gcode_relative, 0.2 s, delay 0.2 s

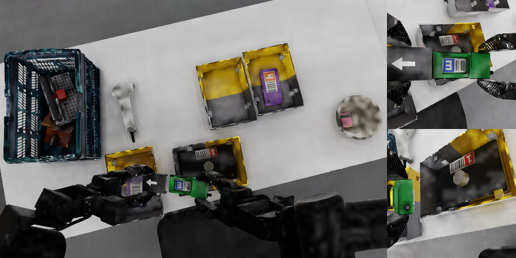R 306 30 136, 32 52 -79, -94 30 -18, 50. L 356 162 108, -5 -65 -76, -94 29 -18, 52. Camera 384 24 853, 11 -2 -99, -25 -97 -1

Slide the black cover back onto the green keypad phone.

T1 G91 G1 X0.0 Y0.0 Z0.0 A0.0 B0.0 C0.0 S7.5
T2 G91 G1 X-1.6 Y-3.5 Z-0.8 A0.0 B0.0 C0.0 S10.2
